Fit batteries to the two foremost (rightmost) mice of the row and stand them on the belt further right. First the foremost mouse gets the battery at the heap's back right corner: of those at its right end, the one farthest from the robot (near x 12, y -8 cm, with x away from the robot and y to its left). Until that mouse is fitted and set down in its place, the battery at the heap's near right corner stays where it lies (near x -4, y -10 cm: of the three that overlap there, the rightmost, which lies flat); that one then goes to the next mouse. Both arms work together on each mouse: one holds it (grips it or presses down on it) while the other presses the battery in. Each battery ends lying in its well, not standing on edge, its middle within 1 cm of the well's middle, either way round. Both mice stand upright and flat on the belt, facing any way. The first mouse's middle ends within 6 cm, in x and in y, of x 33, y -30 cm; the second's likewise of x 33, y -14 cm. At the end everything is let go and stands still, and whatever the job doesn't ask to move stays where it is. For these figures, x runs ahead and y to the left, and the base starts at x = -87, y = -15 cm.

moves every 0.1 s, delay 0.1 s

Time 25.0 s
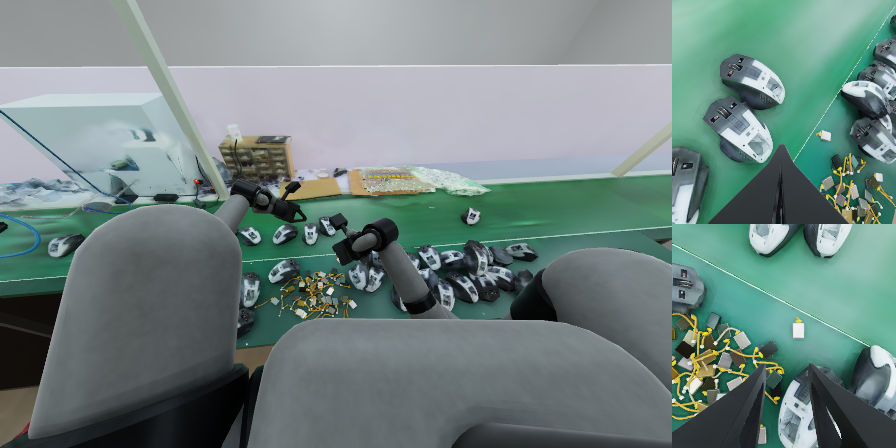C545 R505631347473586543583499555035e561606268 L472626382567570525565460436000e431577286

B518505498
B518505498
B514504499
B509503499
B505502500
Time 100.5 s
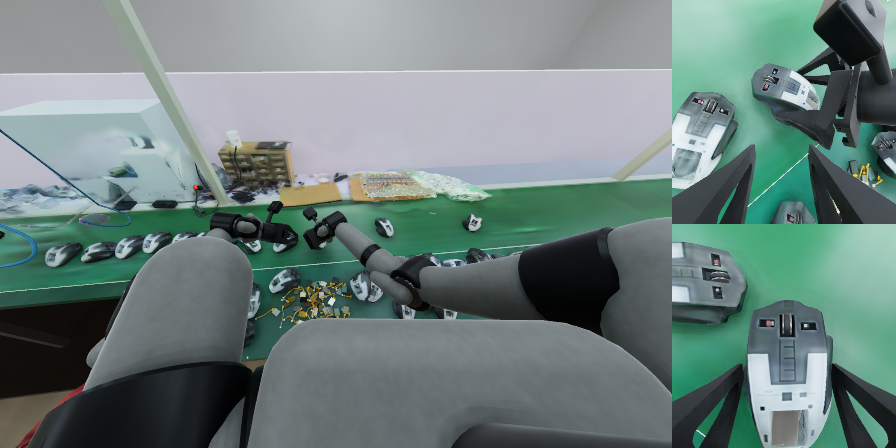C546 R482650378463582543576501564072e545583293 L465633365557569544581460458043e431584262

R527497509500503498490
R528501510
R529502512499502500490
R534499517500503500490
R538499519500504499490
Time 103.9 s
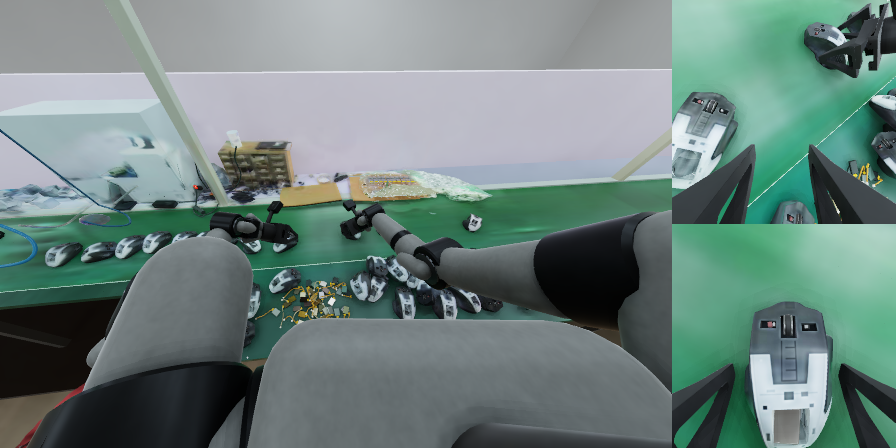C546 R521656396470583547584499555086e557576299 L465633365557569544581460458043e431584262

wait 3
R504481495
R507463489
R515455488
R523462486500502498500
R517483488499502498500
R508500493
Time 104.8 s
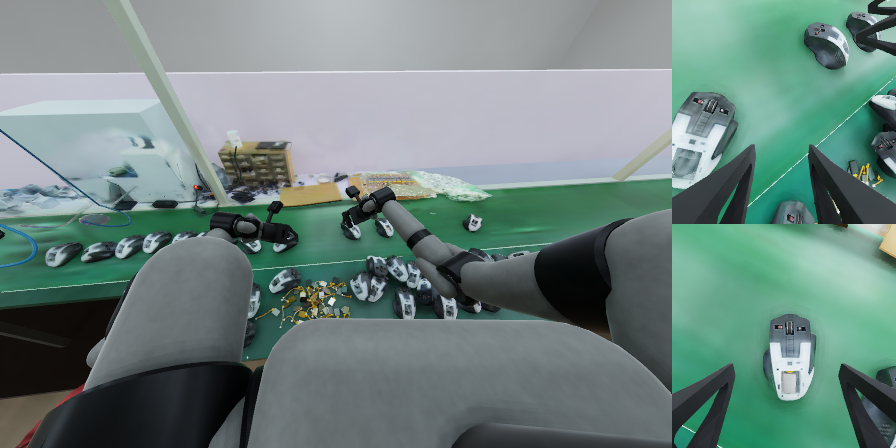C546 R522635393468581549584500555086e568581295 L465633365557569544581460458043e431584262

R504508496
R503505497
R503504498
R503504498
R502504498
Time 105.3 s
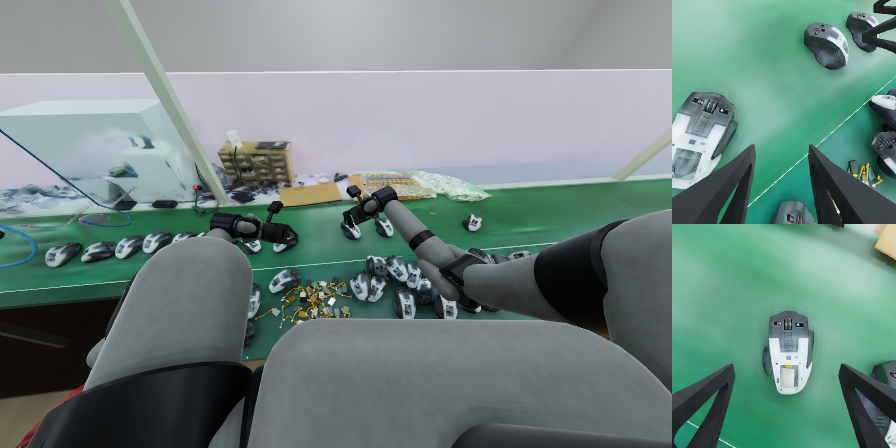C546 R523635392468582549584500555086e570582294 L465633365557569544581460458043e431584262

R502503498
R502502499
hold
hold
hold
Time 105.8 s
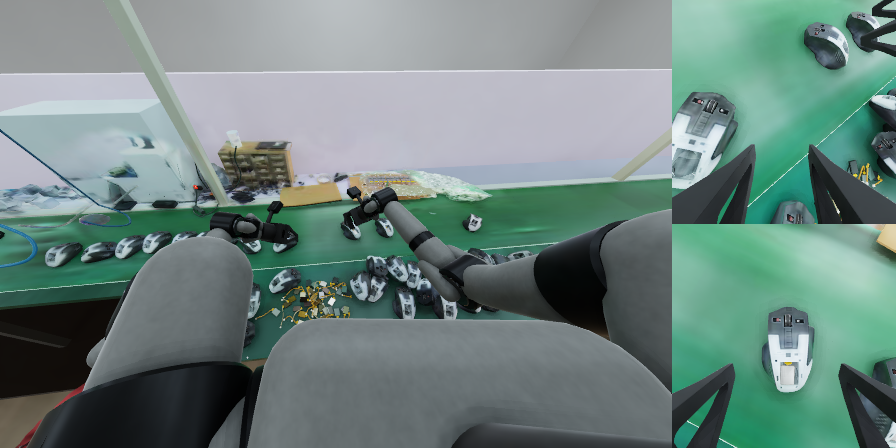C546 R523636391469582548584500554086e570582293 L465633365557569544581460458043e431584262

hold
hold
hold
hold
hold
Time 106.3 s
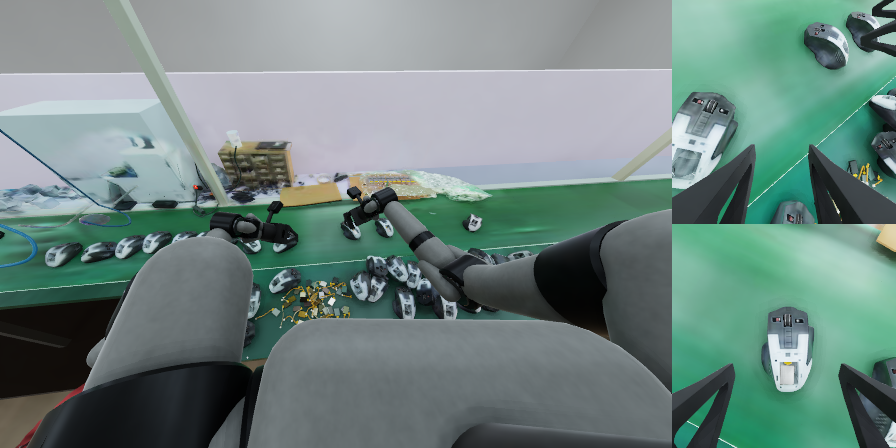C546 R523636391469582548584500554086e570582293 L465633365557569544581460458043e431584262

hold
hold
hold
hold
hold
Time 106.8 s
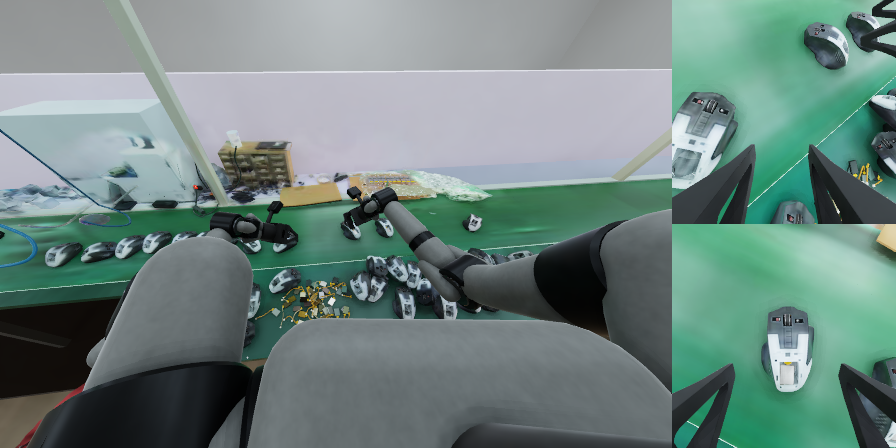C546 R523636391469582548584500554086e570582293 L465633365557569544581460458043e431584262

done
